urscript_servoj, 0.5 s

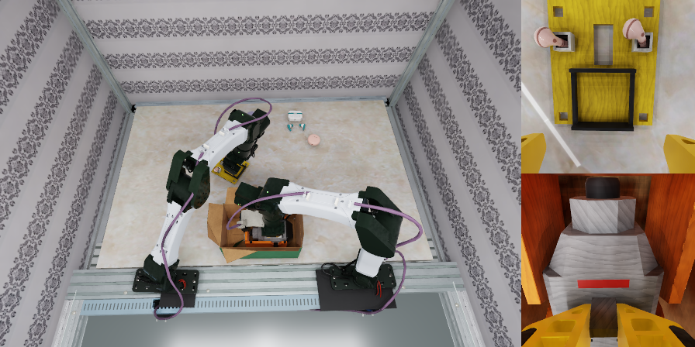R joints 63 100 76 -66 1 -25, 139 -29 95, 0 -2 -100, 100 -1 0, 15. L joints -32 135 122 -78 -15 -92, 400 86 78, 12 23 -96, 85 -53 -2, 77. Camera -151 2 956, 49 0 -87, -2 -100 -1
servoj([1.1050, 1.7519, 1.3230, -1.1605, 0.0193, -0.4370]) # right
rq_move(214) # right
servoj([-0.5517, 2.3481, 2.1303, -1.3636, -0.2583, -1.6117]) # left
rq_move(45) # left

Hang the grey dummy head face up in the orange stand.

servoj([1.1006, 1.7387, 1.3626, -1.2028, 0.0115, -0.4414]) # right
rq_move(163) # right
servoj([-0.5224, 2.3543, 1.9215, -1.1466, -0.2569, -1.5841]) # left
rq_move(43) # left
